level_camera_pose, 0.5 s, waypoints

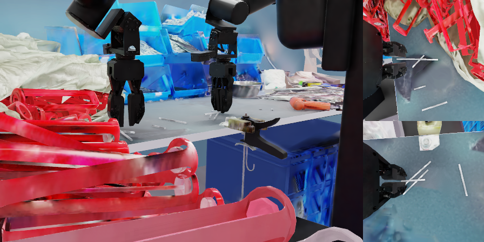R 141 220 1258, -1 100 0, -61 0 80, 6. L -144 198 928, -2 100 4, 88 0 48, 18. Camera 239, 0 21 98, 100 -1 0
R535555565499600500439500580006 L464549482498600504588500548018

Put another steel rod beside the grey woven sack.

R531546558500600500456500590000 L464549482498600504588500548019
